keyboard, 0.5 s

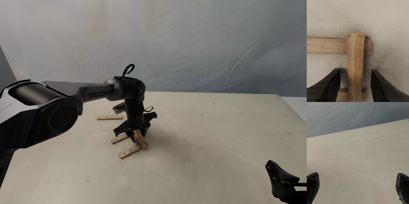R 313 329 175, 7 31 95, 98 17 -13, 100. L -51 487 399, 4 100 1, 84 -4 54, 39. Camera 507, 1 63 78, 100 -2 0

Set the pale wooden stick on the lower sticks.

L> a17 r42 w17 i1 q8 z2
